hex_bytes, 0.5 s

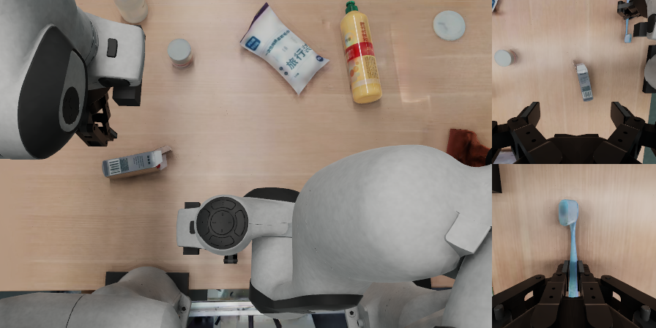R -36 879 24, 0 100 -1, 0 1 100, 9. L -206 594 203, -1 100 -1, -2 -1 -100, 85. Camera 905, -1 98 19, 100 1 0

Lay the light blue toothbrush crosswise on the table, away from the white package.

8067FD802800800800FF5800800800800800800003
